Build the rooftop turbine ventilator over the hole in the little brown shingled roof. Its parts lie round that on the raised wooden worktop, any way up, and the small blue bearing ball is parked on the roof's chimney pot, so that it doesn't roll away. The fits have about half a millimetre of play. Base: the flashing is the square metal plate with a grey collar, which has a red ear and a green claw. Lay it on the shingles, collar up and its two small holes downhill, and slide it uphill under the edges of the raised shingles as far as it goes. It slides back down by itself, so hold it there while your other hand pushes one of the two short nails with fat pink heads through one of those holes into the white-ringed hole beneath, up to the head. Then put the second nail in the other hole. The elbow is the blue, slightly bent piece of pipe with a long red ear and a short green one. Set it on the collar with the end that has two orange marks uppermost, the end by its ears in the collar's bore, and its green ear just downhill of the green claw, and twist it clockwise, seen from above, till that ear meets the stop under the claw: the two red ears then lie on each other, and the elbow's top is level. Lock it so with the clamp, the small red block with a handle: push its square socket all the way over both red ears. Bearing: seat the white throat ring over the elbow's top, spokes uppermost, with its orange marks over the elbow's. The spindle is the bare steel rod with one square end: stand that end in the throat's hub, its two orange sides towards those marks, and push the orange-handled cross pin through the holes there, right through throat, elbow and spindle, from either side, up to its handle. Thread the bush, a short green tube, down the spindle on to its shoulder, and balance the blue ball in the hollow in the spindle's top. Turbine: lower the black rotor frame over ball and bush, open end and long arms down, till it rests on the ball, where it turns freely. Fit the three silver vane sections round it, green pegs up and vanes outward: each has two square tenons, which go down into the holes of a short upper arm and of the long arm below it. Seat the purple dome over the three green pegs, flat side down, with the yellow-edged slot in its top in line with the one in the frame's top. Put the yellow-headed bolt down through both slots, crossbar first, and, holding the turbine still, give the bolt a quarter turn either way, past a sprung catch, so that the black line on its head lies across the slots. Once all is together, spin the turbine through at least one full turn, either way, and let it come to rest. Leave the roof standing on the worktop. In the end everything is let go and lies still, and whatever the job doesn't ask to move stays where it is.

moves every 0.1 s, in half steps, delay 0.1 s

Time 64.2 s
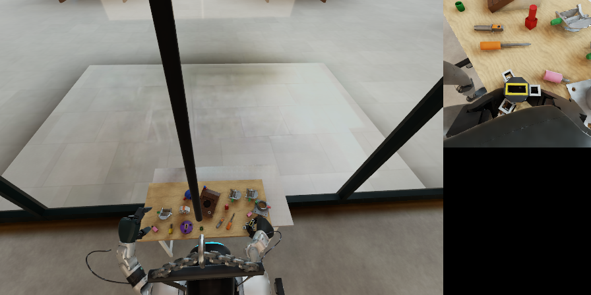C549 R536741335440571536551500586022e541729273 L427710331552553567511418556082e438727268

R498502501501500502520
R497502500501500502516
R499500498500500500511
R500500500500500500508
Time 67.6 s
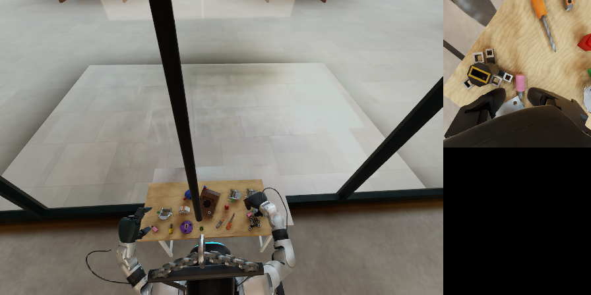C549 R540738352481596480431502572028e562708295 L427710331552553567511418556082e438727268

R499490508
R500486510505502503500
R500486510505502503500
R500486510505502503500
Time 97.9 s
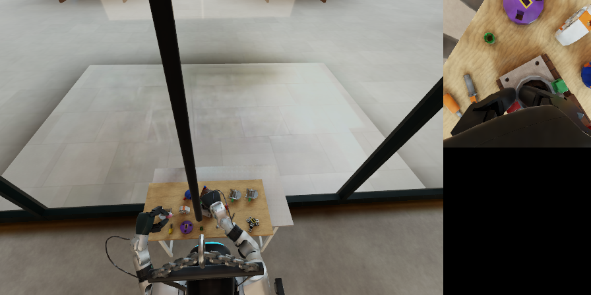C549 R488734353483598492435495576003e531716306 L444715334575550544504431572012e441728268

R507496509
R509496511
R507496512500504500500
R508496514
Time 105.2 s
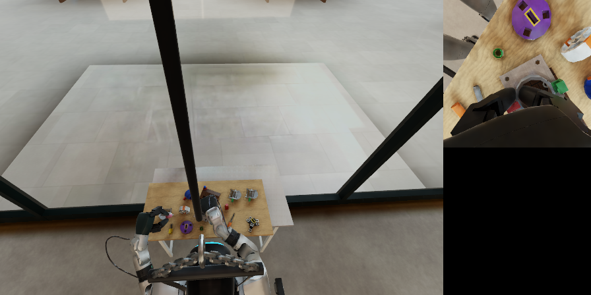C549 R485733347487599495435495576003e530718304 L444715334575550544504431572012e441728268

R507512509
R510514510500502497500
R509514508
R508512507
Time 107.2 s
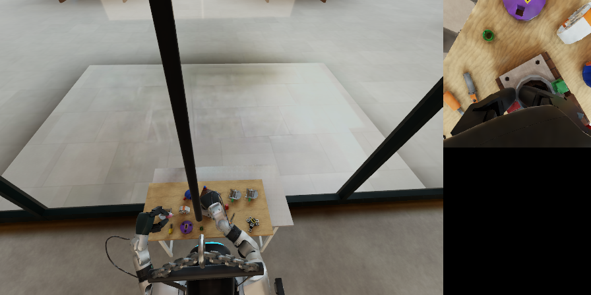C549 R488735353489599497435495576003e531716306 L444715334575550544504431572012e441728268

R503500508
R503500508
R506498508
R506498508
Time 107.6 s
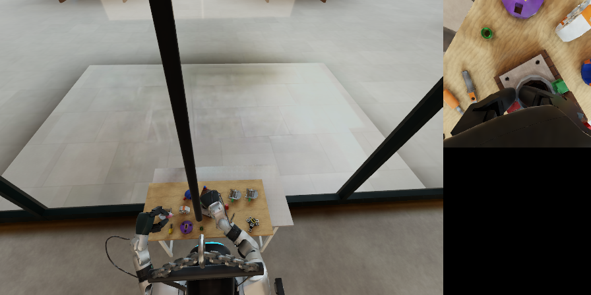C549 R488734354489599497435495576003e531715306 L444715334575550544504431572012e441728268

R506498508
R506500508
R506498508
R506498508
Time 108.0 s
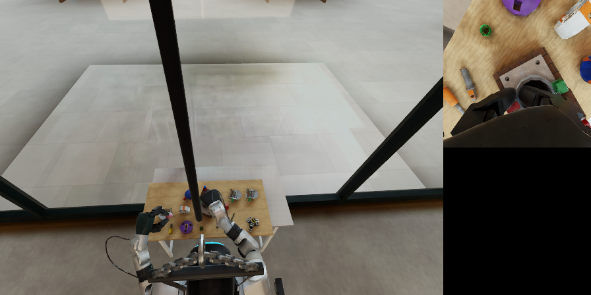C549 R489734355489599497435495576003e531715307 L444715334575550544504431572012e441728268

R506498508
R505500506
R504500505
R504500505
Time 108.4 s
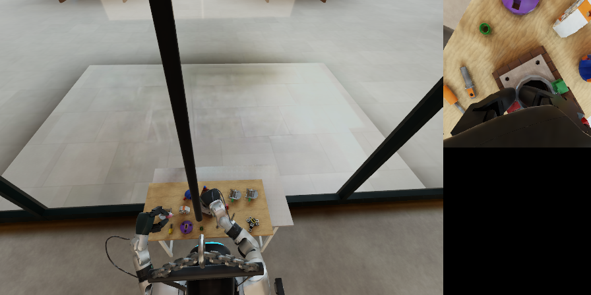C549 R489734356489599496435495575003e531714307 L444715334575550544504431572012e441728268

R504500505
R504500505
R500500500
hold
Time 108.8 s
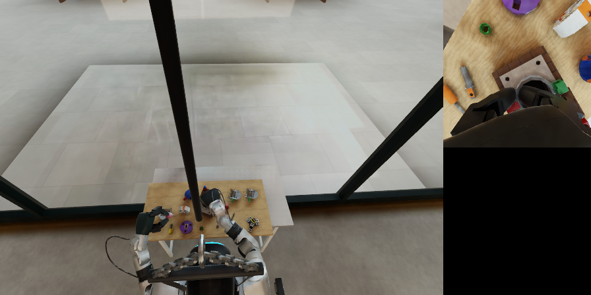C549 R489734356489599496435496576003e531714307 L444715334575550544504431572012e441728268

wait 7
R501500502
hold
R502500503
hold
hold
R502498503
hold
hold
hold
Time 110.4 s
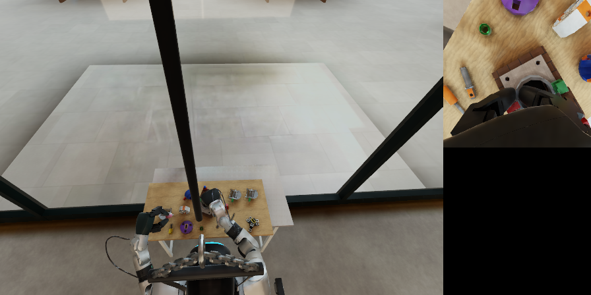C549 R489734356488599496435496576003e531714307 L444715334575550544504431572012e441728268

R501500502
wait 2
L511494514498496488491
R500500500 L521490527495494478491
L540504545488492466491
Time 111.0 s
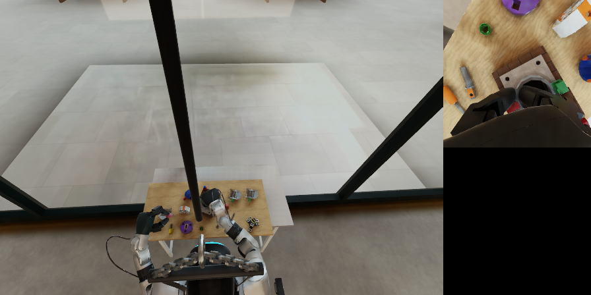C549 R489734356489599496435496576003e531714307 L445714336577545545498431572012e443729270

R500500500 L552520556483490460491
R499500498 L560532557481490464491
R499502498 L561536554481492469491
L552532543485496481491
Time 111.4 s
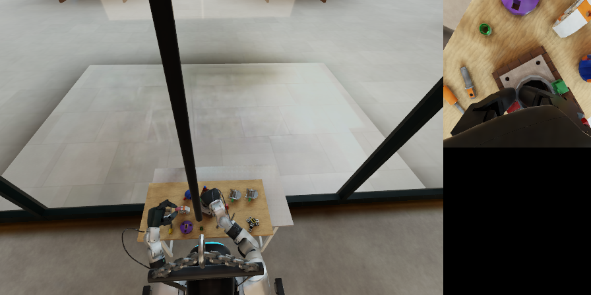C549 R489734356488599496435496576003e531714307 L454717345583530546478440577012e450731274

R500502497 L546526535488498489491
L529514520493500498491
R499502496 L519506511
R499502496 L511500504
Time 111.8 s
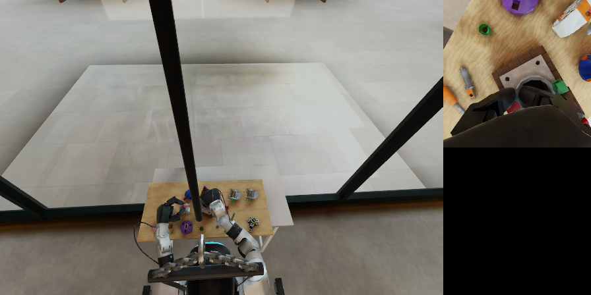C549 R489734356488599496435495576003e531714307 L459720349584528546474446580012e454731277

R499500498 L508498504
L508498504
L507498502
R500500500 L506498501
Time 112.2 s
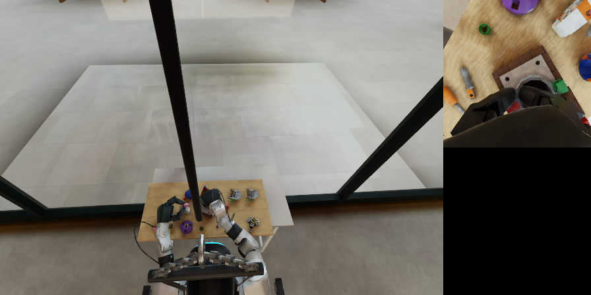C549 R489734356488599496435495576003e531714307 L459720349584529546474446580012e454731277

L503498500
R501498502
hold
R500498503
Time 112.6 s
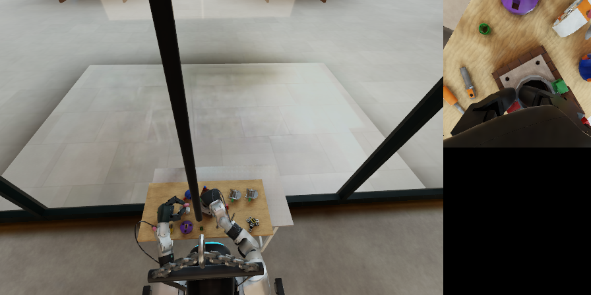C549 R489734356488599496435495576003e531714307 L460720349584529546475446580012e454731277

R501498504
R501498504 L519502505492504512491
L537504509484510525491
L553518509474510544491
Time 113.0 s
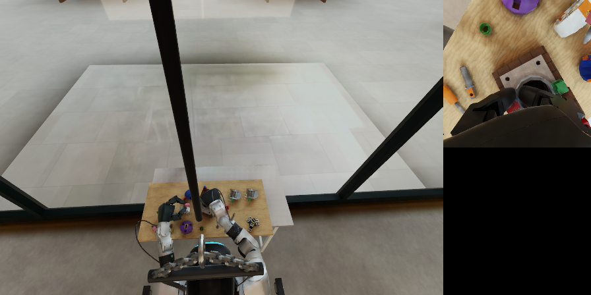C549 R489734356489599496435496576003e531714307 L462720350584533544478447582012e454731278

R501498502 L555532508469506558491
L548538503470496565491
L537536499475490568491
L522528495486484562491
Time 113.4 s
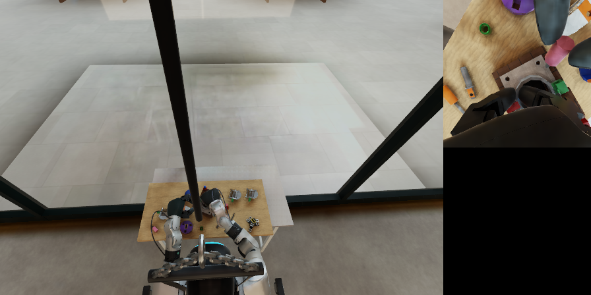C549 R489734356489599496435496576003e531714307 L472725351565569532499459591012e455730282

L512520496495482558491
R500500500 L504518499500486541491
L501516502502490529491
L500512503501494514491
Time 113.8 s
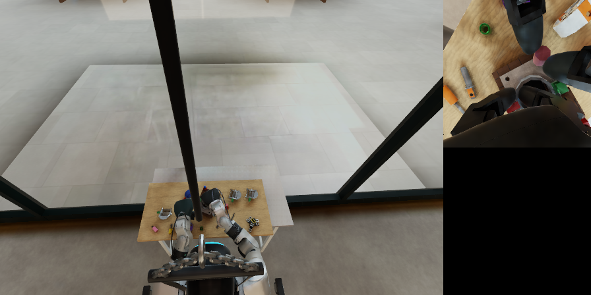C549 R489734356489599495435496576003e531714307 L474728350542584534503461592012e456729283

L498508501501496507491
L496506501
R499500498 L496504501
L496504501
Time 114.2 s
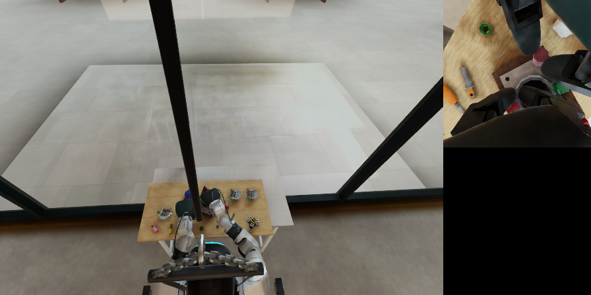C549 R489734356489599495435496576003e531714307 L474729350540585535504460592012e456729283

R499502498 L496504501
R498502497 L496504501
R498502497 L497502500
R498502497
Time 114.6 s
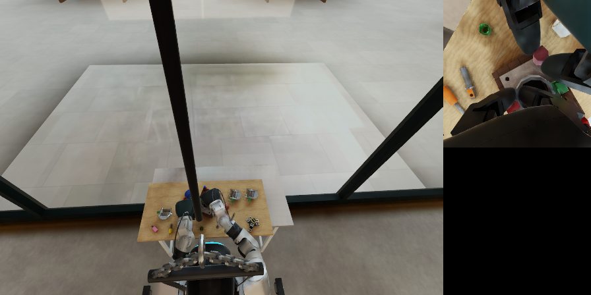C549 R489734356488599496435495576003e531714307 L474729350539585535503461592012e456729283

hold
hold
R499502498
L501506502
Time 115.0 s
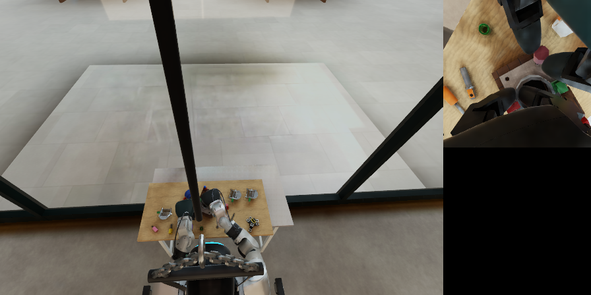C549 R489734356488599496435495576003e531714307 L474729350539585535503461592012e456729283

R499500498 L502510503
R500500500 L502510503
L504506502
L503502500
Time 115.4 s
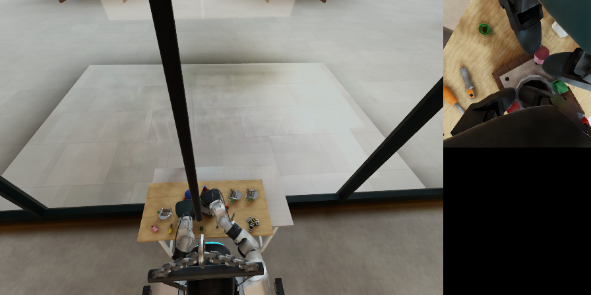C549 R489734356488599496435495576003e531714307 L473730351538585536502461592012e457729283

R501500502 L504504502
L504506502
R502498503 L504506502
R501498504 L504508502
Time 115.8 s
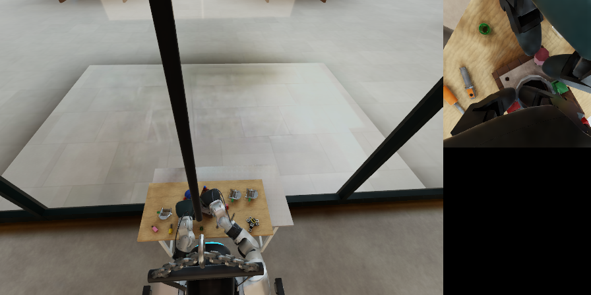C549 R489734356489599496435495576003e531714307 L474731351538585536503460592012e457729283

R501498504 L504510502
R502498503 L502510503
R501496504 L501508502
R501496504 L501508502
